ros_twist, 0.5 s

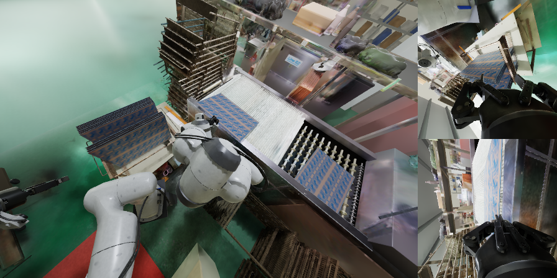R 398 -295 353, 40 -83 -40, -20 35 -92, 6. L 135 582 437, 51 -46 -72, 12 87 -47, 87. Camera -105 0 1104, 42 -22 -88, -25 -96 12

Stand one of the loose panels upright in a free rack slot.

right_twist: {linear: {x: 0.018, y: -0.029, z: 0.104}, angular: {x: 0.01, y: 0.01, z: 0.00}}
right_gripper: {position: 0.000}
left_twist: {linear: {x: 0.000, y: 0.000, z: -0.001}, angular: {x: -0.01, y: 0.00, z: 0.01}}
left_gripper: {position: 0.088}
